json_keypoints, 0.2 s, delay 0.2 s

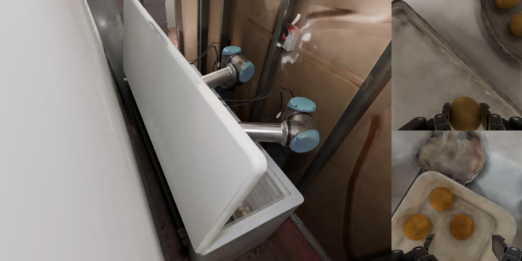R 372 -227 95, -10 -17 -98, -44 89 -11, 80. L 453 102 76, 0 0 -100, 76 65 0, 45. Camera 769 695 1471, -31 -59 -75, -89 46 0
{"right": {"points": [383.8, -206.8, 212.4, 394.5, -271.5, 100.1, 350.0, -182.6, 89.2]}, "left": {"points": [452.3, 101.6, 195.9, 477.1, 122.7, 76.0, 428.0, 80.5, 75.9]}}

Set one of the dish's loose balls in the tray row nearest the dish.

{"right": {"points": [377.5, -213.3, 182.1, 384.3, -270.2, 68.9, 347.7, -196.9, 59.8]}, "left": {"points": [452.3, 102.2, 191.1, 461.6, 110.1, 71.1, 443.1, 94.2, 71.1]}}
